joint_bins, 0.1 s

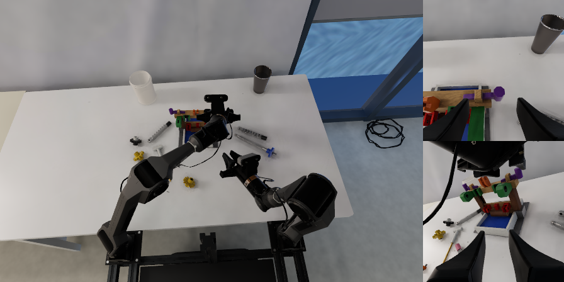R joints 47 91 -9 15 -65 19, 279 -106 142, 86 48 -20, 39 -85 -35, 29. L joints -52 127 -115 45 51 -66, 454 -80 180, 76 -7 -64, -9 -100 1, 61. Camera -124 -39 979, 49 0 -87, -5 -100 -3

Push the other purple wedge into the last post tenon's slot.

128 128 128 128 128 128 75 128 128 128 128 128 128 158
